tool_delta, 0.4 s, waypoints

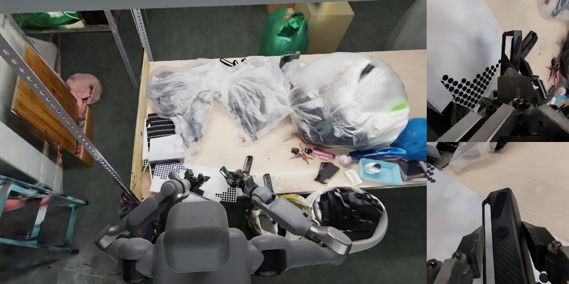R 88 1322 565, -51 58 64, 79 2 61, 42. L -14 1243 513, 55 67 49, 51 -74 44, 0. Camera 1395, 0 86 51, 100 0 0

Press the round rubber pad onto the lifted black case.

R501513492520500482490 L468540570505490509500
